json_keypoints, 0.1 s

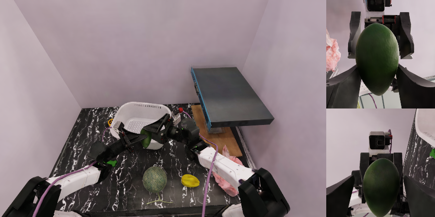R 326 15 296, 51 86 -4, 14 -13 -98, 76. L 295 32 282, 49 -85 19, -14 14 98, 49. Camera -68 -53 856, 69 0 -73, -3 -100 -3
{"right": {"points": [265.4, -87.9, 301.4, 319.4, 21.7, 343.2, 333.1, 9.0, 249.2]}, "left": {"points": [236.1, 134.0, 259.3, 290.0, 36.5, 315.5, 299.5, 27.1, 247.8]}}

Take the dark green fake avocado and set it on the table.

{"right": {"points": [261.7, -129.8, 310.5, 315.5, -18.3, 347.3, 330.1, -35.8, 254.1]}, "left": {"points": [225.4, 164.9, 259.3, 282.9, 61.7, 284.1, 286.3, 60.7, 257.2]}}
